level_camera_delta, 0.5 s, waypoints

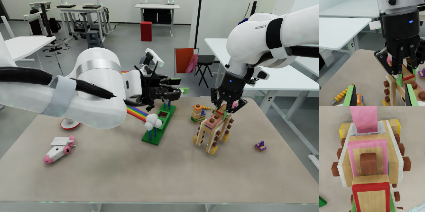R 244 422 495, -16 98 -15, 71 1 -71, 32. L 82 300 493, 91 16 39, 38 4 -92, 53. Camera 584, 1 61 79, 100 -2 0

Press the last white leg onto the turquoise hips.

R501519501500500500469 L500500500500500500499
